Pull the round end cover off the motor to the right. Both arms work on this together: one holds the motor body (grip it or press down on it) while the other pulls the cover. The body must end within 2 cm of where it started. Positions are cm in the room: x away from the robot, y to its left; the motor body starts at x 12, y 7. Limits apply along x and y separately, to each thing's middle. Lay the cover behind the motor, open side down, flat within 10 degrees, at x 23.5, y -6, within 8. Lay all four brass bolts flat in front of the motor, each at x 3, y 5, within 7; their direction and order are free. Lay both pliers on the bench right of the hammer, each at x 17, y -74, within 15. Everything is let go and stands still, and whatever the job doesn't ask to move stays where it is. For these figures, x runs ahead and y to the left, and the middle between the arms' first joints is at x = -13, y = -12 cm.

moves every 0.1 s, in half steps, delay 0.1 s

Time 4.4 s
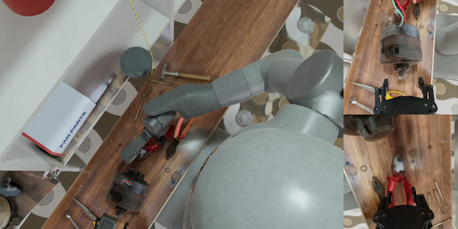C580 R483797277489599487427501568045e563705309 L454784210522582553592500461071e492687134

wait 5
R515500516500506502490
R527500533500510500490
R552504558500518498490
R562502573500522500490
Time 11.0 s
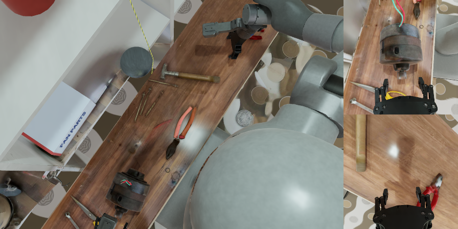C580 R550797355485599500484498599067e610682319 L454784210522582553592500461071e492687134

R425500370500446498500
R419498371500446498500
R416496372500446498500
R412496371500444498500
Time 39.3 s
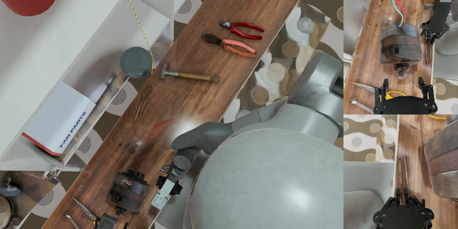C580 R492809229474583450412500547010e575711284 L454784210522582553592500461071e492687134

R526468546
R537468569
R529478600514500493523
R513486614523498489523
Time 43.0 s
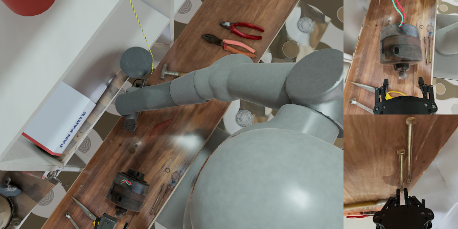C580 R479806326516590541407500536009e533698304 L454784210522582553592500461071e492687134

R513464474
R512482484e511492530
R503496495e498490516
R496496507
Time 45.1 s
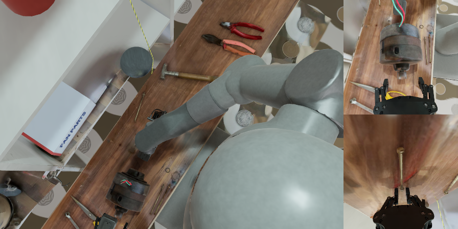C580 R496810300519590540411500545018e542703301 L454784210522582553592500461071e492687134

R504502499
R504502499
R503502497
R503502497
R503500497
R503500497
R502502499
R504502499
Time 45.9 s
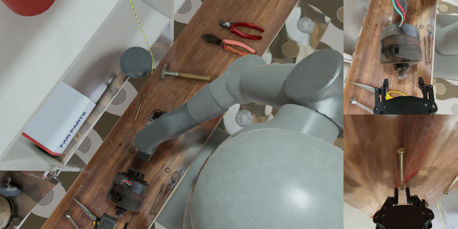C580 R496810300519590539411500545018e543703302 L454784210522582553592500461071e492687134

R504502499
R502502499
R502502499
R502502499
R503502497
R503500497
R503500497
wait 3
R502492499495502503500
R502482499490502506500
R500480500476504515500
R497482495463506524500
R500484500454508530500
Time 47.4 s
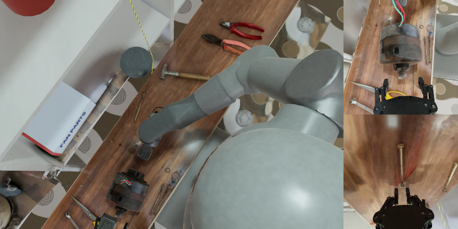C580 R496806299510597523412498547018e553703310 L454784210522582553592500461071e492687134

R501486494445508532500
R504488499444510534500
R502488500446510534500
R506490501447510532500
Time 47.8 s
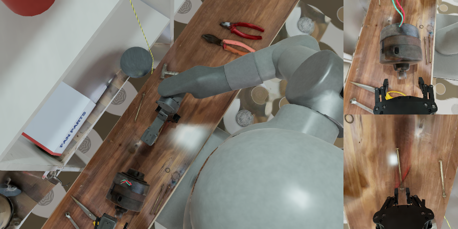C580 R494803295485597480415497552018e573701317 L454784210522582553592500461071e492687134

R503492503445510532500
R506496508452510529500
R504496507456510526500
R505500505469506517500
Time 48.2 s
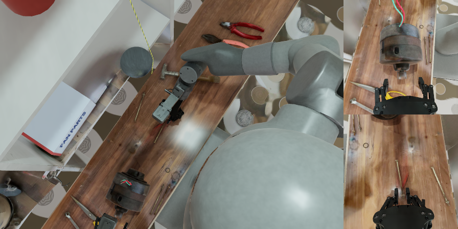C580 R494800294464579451418498557018e581699317 L454784210522582553592500461071e492687134

R503504505481504512500
R496498501490502506500
R497500505
R493498502
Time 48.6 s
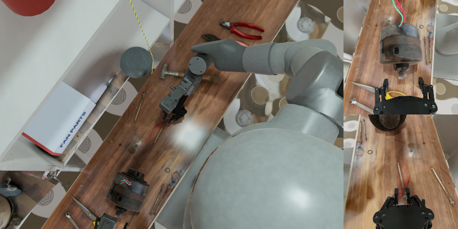C580 R495801294458570442419501559018e579700316 L454784210522582553592500461071e492687134

R495498503
R495498503
R495498503
R495498503
R497498503
hold
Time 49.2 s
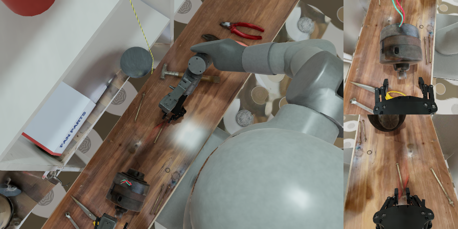C580 R495801295458570442419500559018e579701316 L454784210522582553592500461071e492687134

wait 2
R495514495500500502493
R492528490500500502493
R489536485500500500495
R489536487
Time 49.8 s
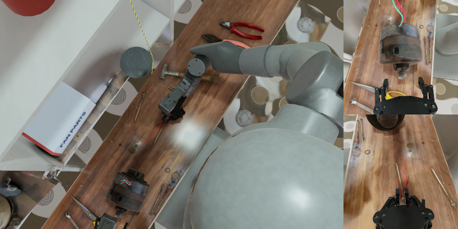C580 R493805293457569442419500559011e575702314 L454784210522582553592500461071e492687134

R490528489
R494522490
R497512495
R500506498
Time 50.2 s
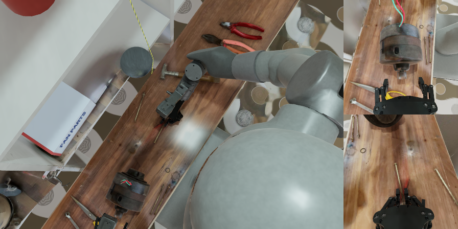C580 R492809292457569442419500559011e570704312 L454784210522582553592500461071e492687134

R500502500500498500489
R500502498500498500489
hold
hold
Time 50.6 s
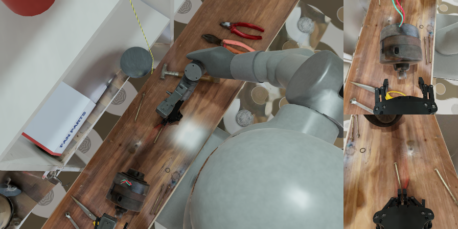C580 R492810292457569442419500559004e570704312 L454784210522582553592500461071e492687134

hold
R505482503
R510464511
R515458516
R515460514
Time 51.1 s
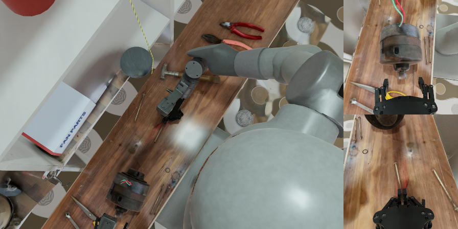C580 R493804294458569442419500558004e574702314 L454784210522582553592500461071e492687134

R509476506
R504494501
hold
hold
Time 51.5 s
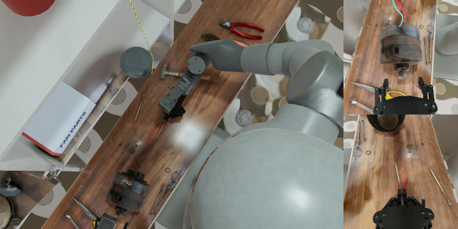C580 R494801295458569442419500558004e578701316 L454784210522582553592500461071e492687134

hold
R505500481
R507500463
R512500425500496500496
R517502397500492498496
R514500369498490500496
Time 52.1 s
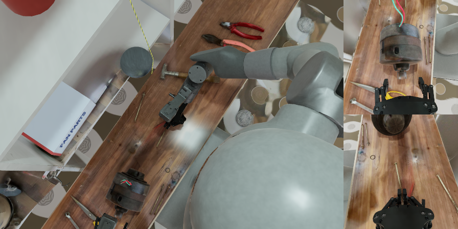C580 R495801285458570442418499558004e581702313 L454784210522582553592500461071e492687134

R506498357498492500496
R489500353498492500496
R474502356498492501496
R462510371
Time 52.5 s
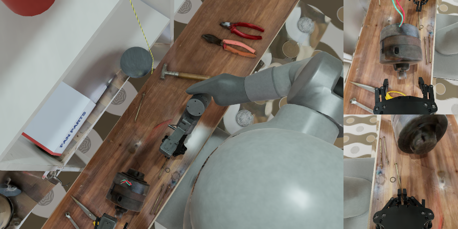C580 R493802254462570439415500553004e580706303 L454784210522582553592500461071e492687134

R462522386
R468524420
R477520445
R486522472
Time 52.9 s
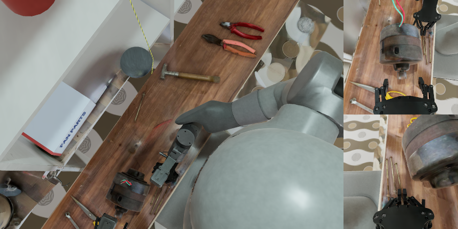C580 R487807236462569438415500552004e573710294 L454784210522582553592500461071e492687134

R490522483
R495516497502498500514
R498504500500498500506
hold
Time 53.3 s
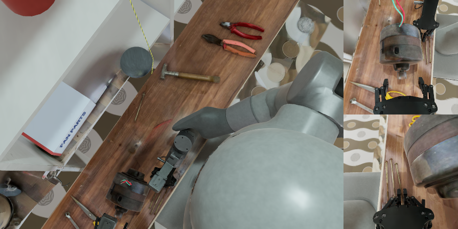C580 R486809234463569438414500551011e569711291 L454784210522582553592500461071e492687134

hold
hold
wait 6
R504484509
R509468521
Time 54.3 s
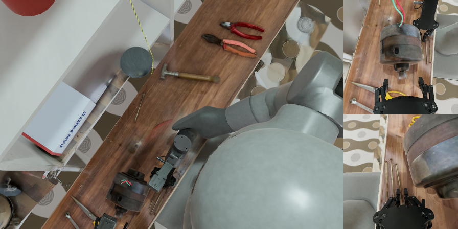C580 R486809234463569438414500551009e570710292 L454784210522582553592500461071e492687134

R521464548
R532466572502500499500
R514478602516496494525
R492486617528492488525
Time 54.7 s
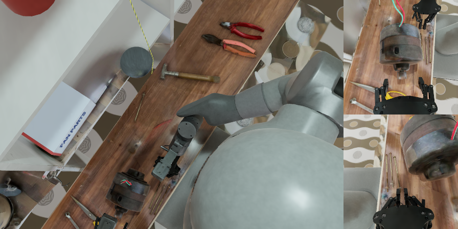C580 R491802248467573440413501550017e575707301 L454784210522582553592500461071e492687134

R455490633541488485516
R437494639549486483500
R428492635549484483500
R430496633550484479500
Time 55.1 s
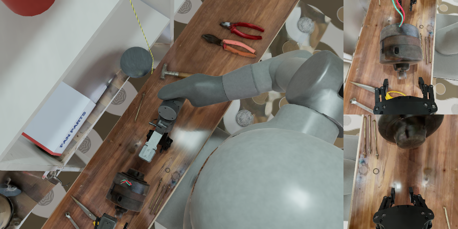C580 R482802276483592465409499540033e564704310 L454784210522582553592500461071e492687134

R434496624547486483500
R439494613543486486500
R460496581530490487500
R468496554518494492500
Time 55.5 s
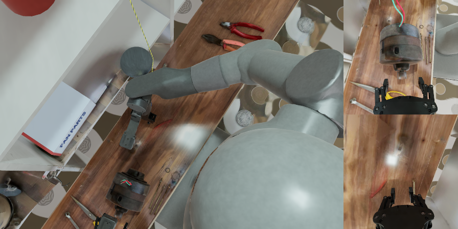C580 R472802298497600492405500531033e546700313 L454784210522582553592500461071e492687134

R486500525509498496500
R496500507
hold
hold
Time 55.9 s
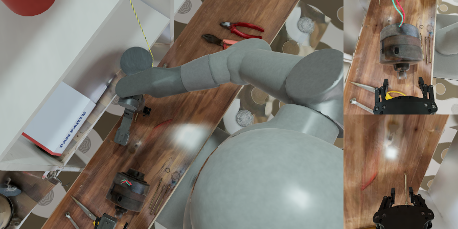C580 R470802301499600496405501531033e541698312 L454784210522582553592500461071e492687134

hold
R494514501502500500476
R487528501502500500476
R486536499500500500484
R485538501
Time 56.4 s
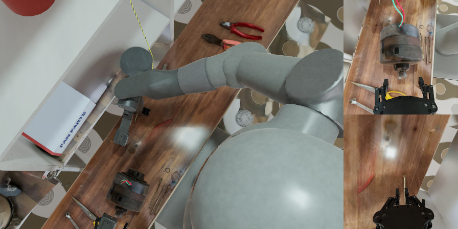C580 R468807301499600497405500530009e538698309 L454784210522582553592500461071e492687134

R492530500
R496522499
R498512500
R499504498
